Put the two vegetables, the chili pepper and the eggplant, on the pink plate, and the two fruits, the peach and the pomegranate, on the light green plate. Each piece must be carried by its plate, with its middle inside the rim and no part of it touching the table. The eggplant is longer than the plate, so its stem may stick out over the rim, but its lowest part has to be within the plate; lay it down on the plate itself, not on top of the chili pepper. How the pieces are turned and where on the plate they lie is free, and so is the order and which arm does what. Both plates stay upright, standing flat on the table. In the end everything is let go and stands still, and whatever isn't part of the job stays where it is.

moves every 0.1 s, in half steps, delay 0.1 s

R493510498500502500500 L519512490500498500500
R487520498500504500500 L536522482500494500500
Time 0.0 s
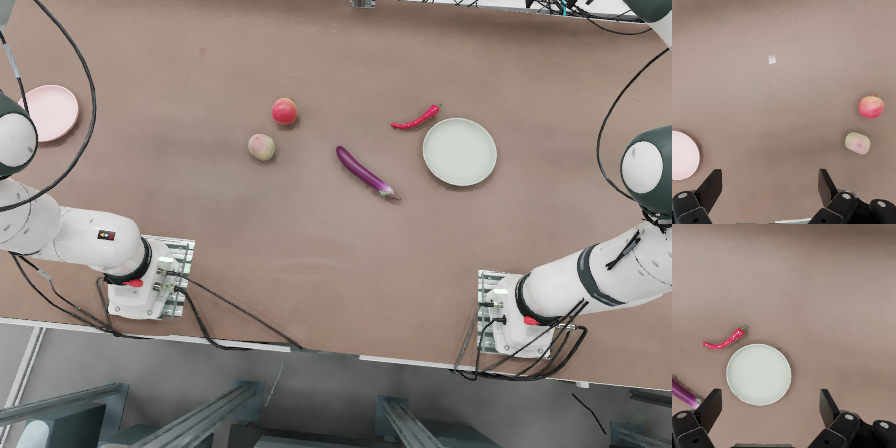C574 R615680424497600500600503500090e625622306 L388670432495600501596505474089e370618317

R480530497500508500500 L558536471500490500500
R475536497500510500500 L574544464501488499500
R475534497501510499500 L573540460503488497500
R472538497503512500500 L573540454503486497500
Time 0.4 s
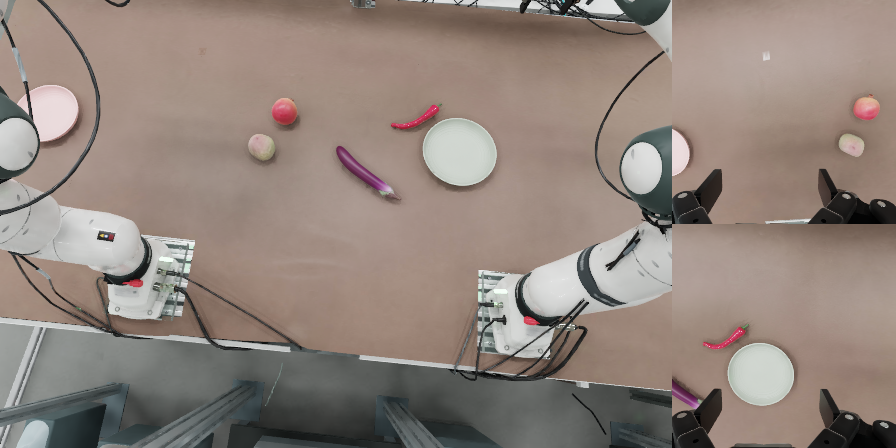C574 R612684423497600498600503498090e625622306 L396676430494600500597506477089e371618316

R472540497503514500500 L573538451504482496500
R472542494503516500500 L571538450504482496500
R472542491503518500500 L576540449504482496500
R469544491503520500500 L576540449504480496500
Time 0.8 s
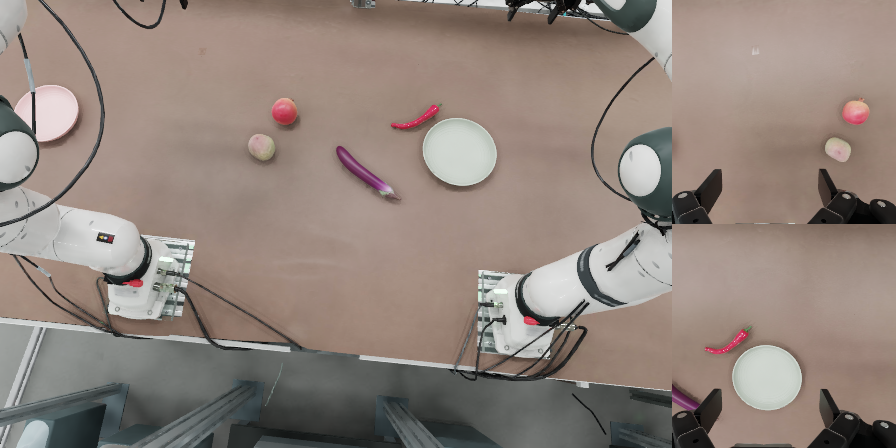C574 R608690423497600498600503492090e624622306 L407683425494600500599506485089e372617313

R469542488503518497500 L573540449503480494500
R469542488503520497500 L574540450503480494500
R469542488503520497500 L574540450503478494500
R472540488503520497500 L573540451503478494500
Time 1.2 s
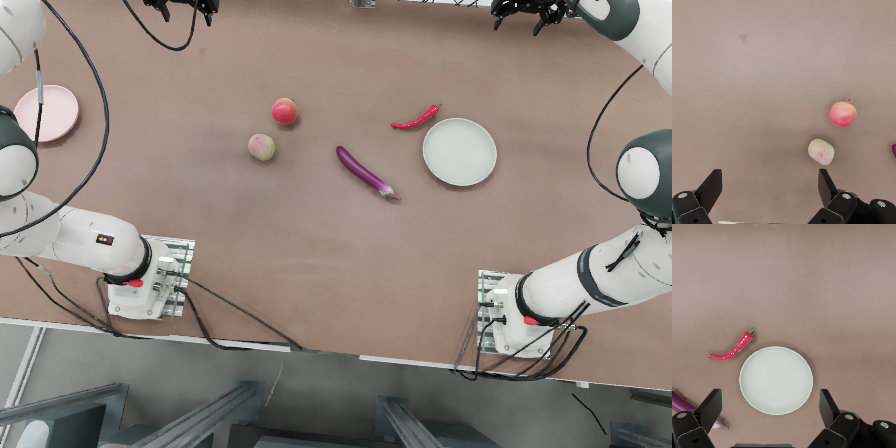C574 R603697422497600498598503483090e623622306 L418690419495600500600505494089e373617311

R475542488503520497500 L573540451501478496500
R475544488503522497500 L573540451501478496500
R475542491503522497500 L571538453503478497500
R475544491503522497500 L574540453503476494500
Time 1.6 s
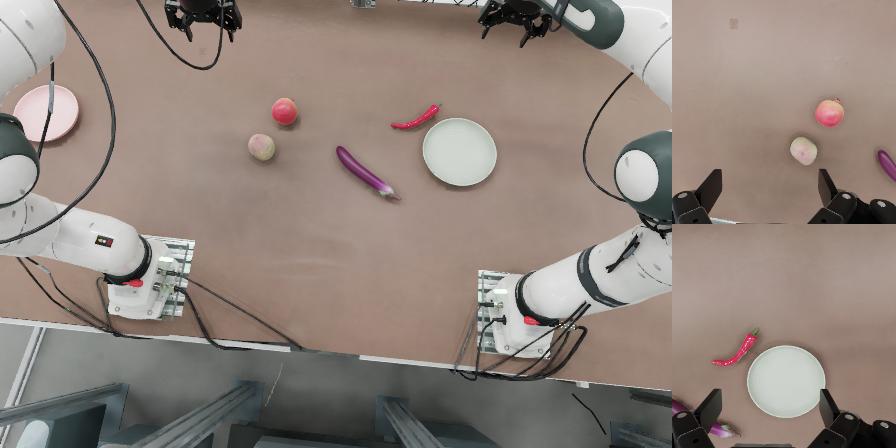C574 R599704421497600498596502473090e622622306 L429697414495600500600505504089e375617310

R473544493503522497500 L576542454503476494500
R473544495503522497500 L576542457501476496500
R473546495504522496500 L574544459501476496500
R472548497504522496500 L578546460500476494500
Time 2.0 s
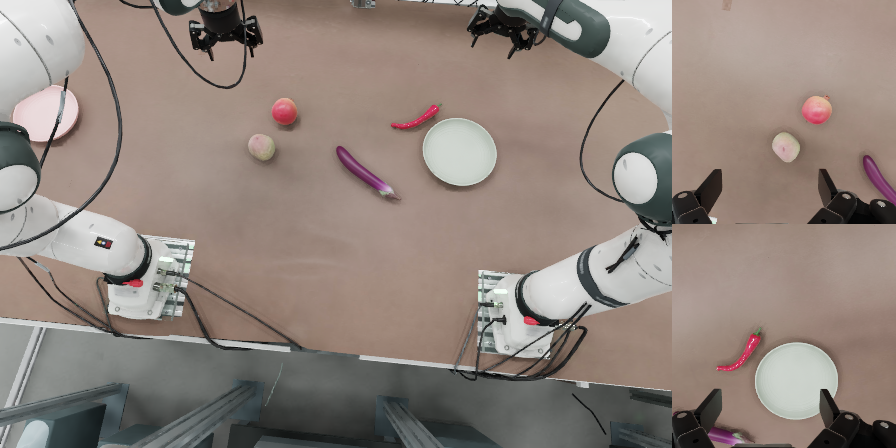C574 R594711419497600498593502463090e621622306 L440703407495600501599505515089e376617310

R473548498504522496500 L578546463500476494500
R475548497503522497500 L580548461500476494500
R476548498503522497500 L581548463499476496500
R477548500503522497500 L581548463499476496500
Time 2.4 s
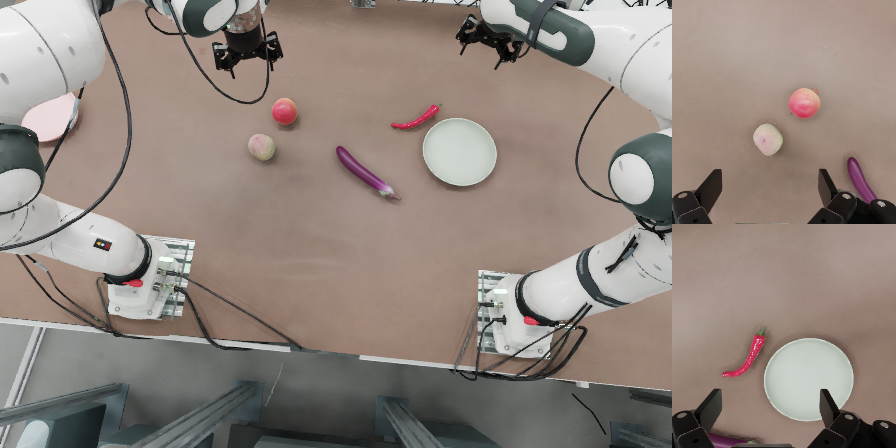C574 R589718418497600498589502454090e620623307 L451710402496600501596503526089e378618311

R475548500504522496500 L581548463499476496500
R472548500504522496500 L580548464499476496500
R473548498504522496500 L577548467500478497500
R473548498503522494500 L577548467500478497500
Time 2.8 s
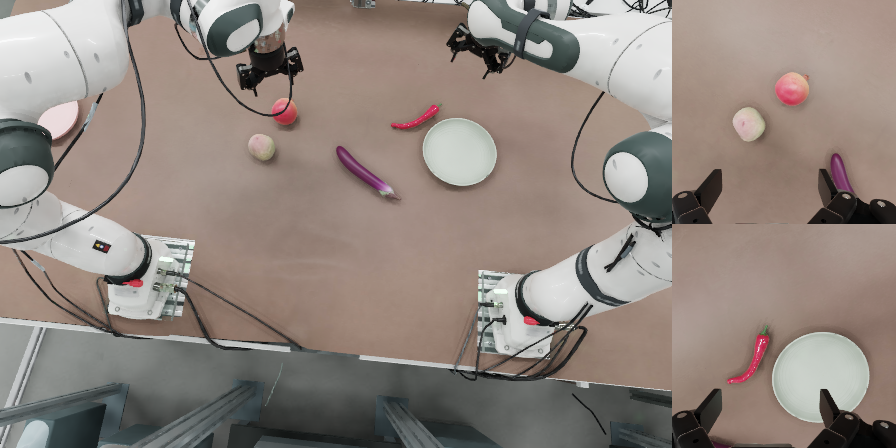C574 R585725417497600498583502444090e619623308 L463717396497600500593502537089e381619315

R476548498503522494500 L577548467501478499500
R477546500503520494500 L574546470501478499500
R477548503504520496500 L577546473503478500500
R477550503504518496500 L577546476503478500500
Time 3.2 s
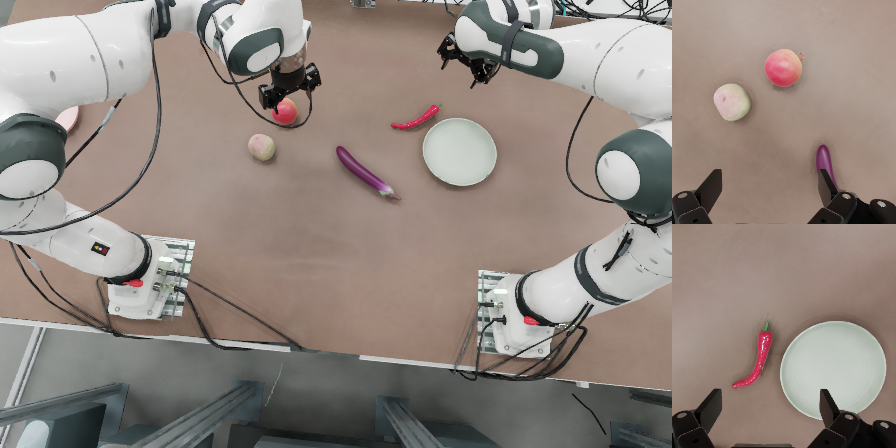C574 R580733416498600498577501436090e617625310 L473725389499600499588501548089e385621319

R479548501504518496500 L578544477503480500500
R477548500504518496500 L581544477503480500500
R477550500504518496500 L584544477503482500500
R477548500504516496500 L582544478501482499500
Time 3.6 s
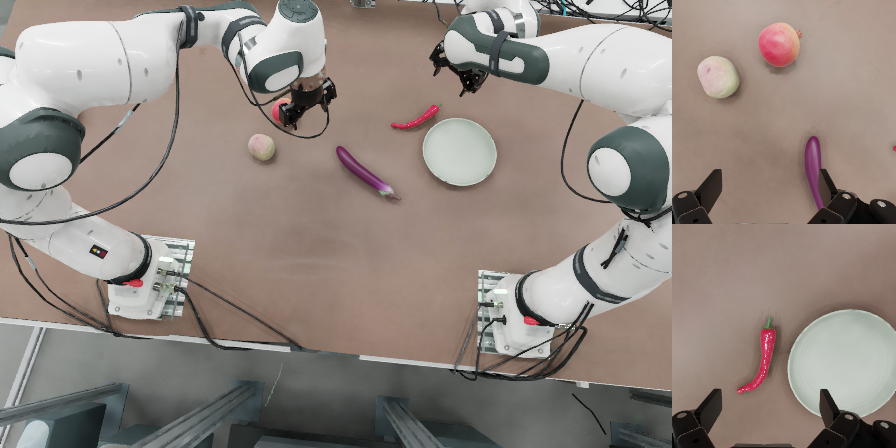C574 R576740416498600498571500429090e615626313 L484732384499600500582501557089e390623323

R477548500503516494500 L584546477501482499500
R477548500503516494500 L585548478501482499500
R477546503504514496500 L582546478503484500500
R480544503504512496500 L585548478503484500500
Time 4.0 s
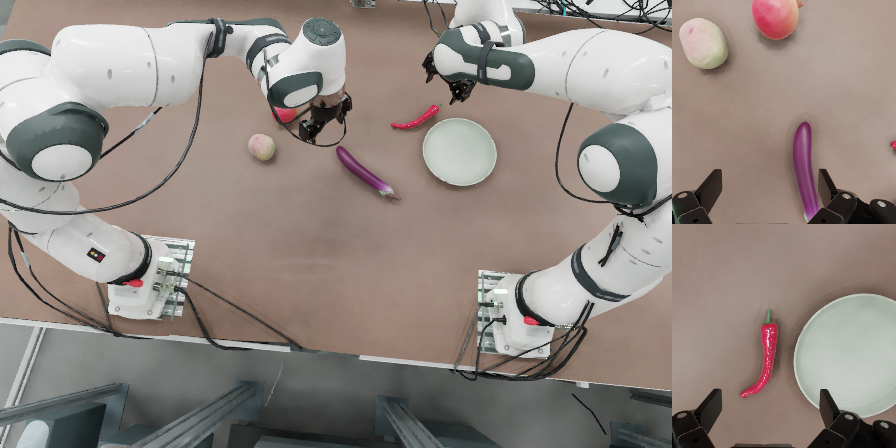C574 R572747415498600498565500424090e613628316 L494740378500600499577501564089e396627328

R483542503504510496500 L585550478503484500500
R486538503504510496500 L582548481501484499500
R489534503504508496500 L574546487501488499500
R491530503504504496500 L564540494503490500500
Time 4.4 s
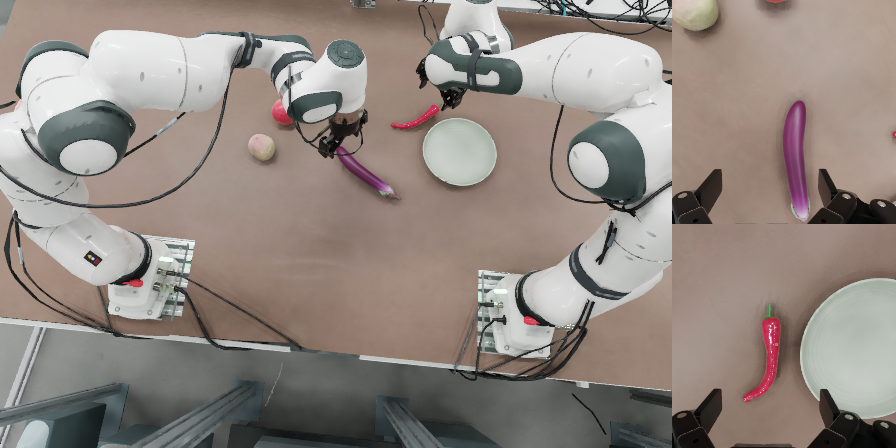C574 R569754414498600498561499421090e611630318 L505747373500600499572501569089e403632332

R493524504 L552534499503492500500
R496520504 L545526501504494501500
R497514506 L535518505506494500500
R499512504 L531514506506496500500
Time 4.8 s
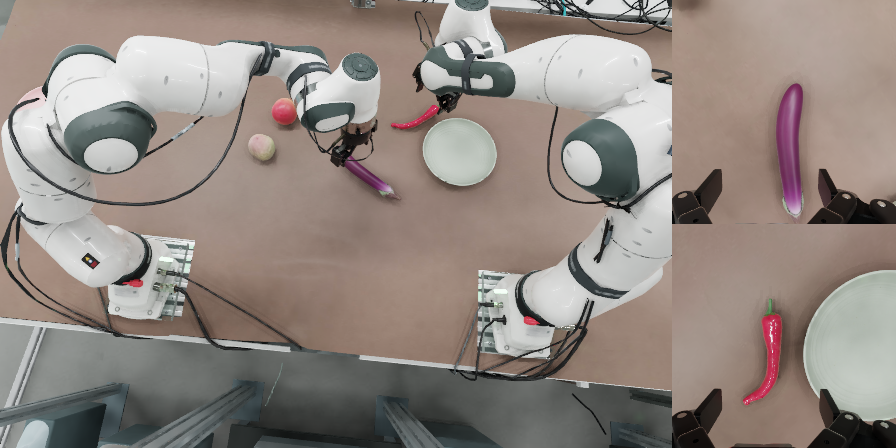C574 R567757414499600498560499420090e610631320 L512753370500600498570501572089e408637335

R499510504 L524512507
R499510504 L523512509
R499510504 L521512507
R499512504 L521514507
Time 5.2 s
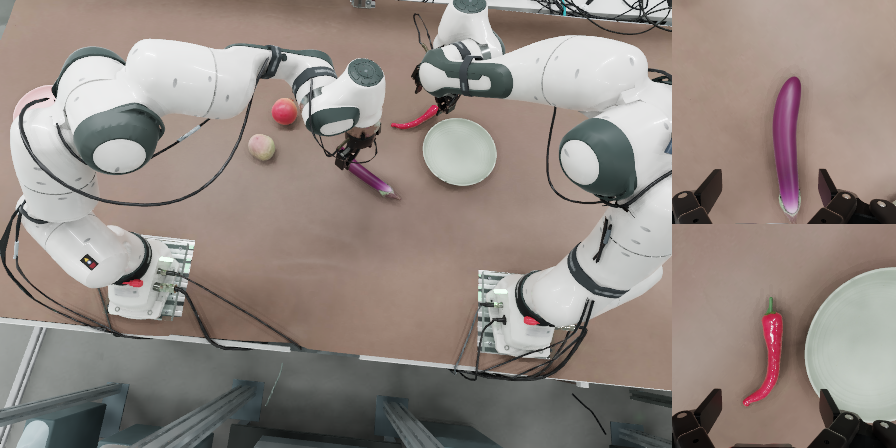C574 R567759414499600498560499420090e609632320 L514755369500600498569501572089e410639336

R500512506 L523514506
R501510504 L520510509
R501506504 L515506510
R501502504 L514502511
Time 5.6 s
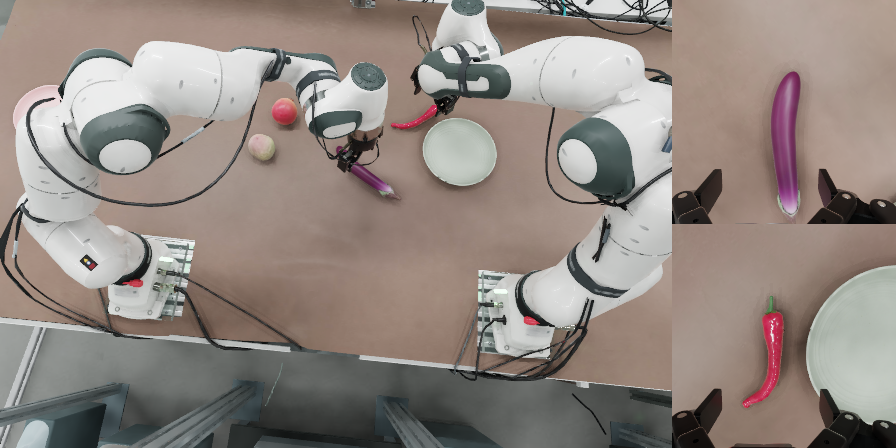C574 R567760414499600498560499420090e609632321 L516757368500600498569501572089e412640336

R501502504 L511498511
R501500504 L510498513
L508498511
L508498511
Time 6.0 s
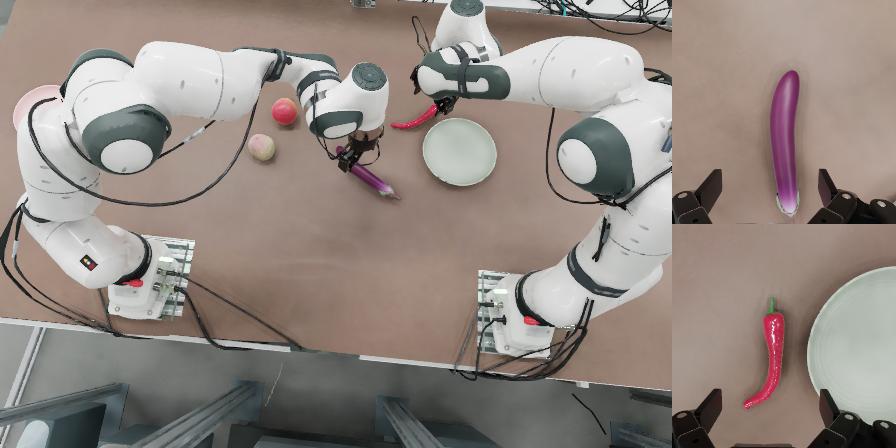C574 R566760414499600499560499420090e609633321 L516757368500600498569501572089e412641336

L508498511
L508498511
L508498511
L508500511
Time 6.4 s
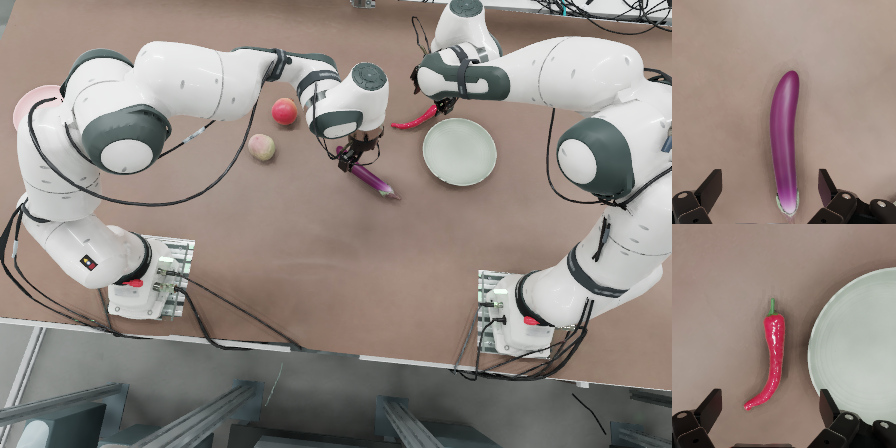C574 R567760414500600499560499420090e609633321 L516757369500600498569501573089e412641336

L508500509
L507500504
L506502503
L503502503
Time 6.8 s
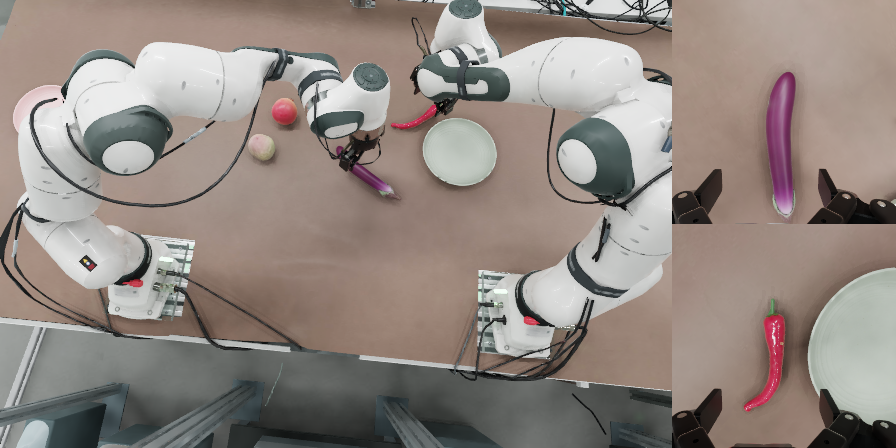C574 R567761414500600500560500420090e609633321 L517757369500600500569500573089e412641336

L503502503
hold
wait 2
R501518499500500500475 L506522500500498500490
R501538499500500500475 L510542499500496500490
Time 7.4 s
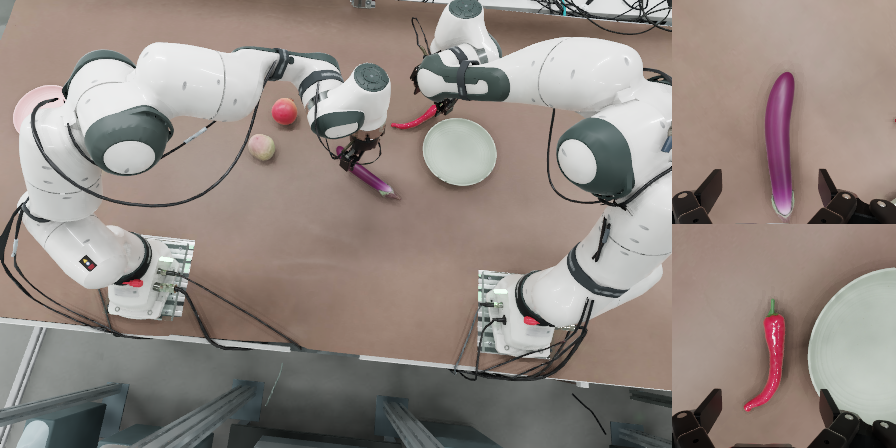C574 R567761414500600500560500420089e609633321 L517757370500600500568500573089e413641336

R503562500500500500460 L511566497500494500480
R501580501500500500468 L511582497500492500490
R500586506500500500476 L509586497499494499490
R498582507499500501489 L506578500
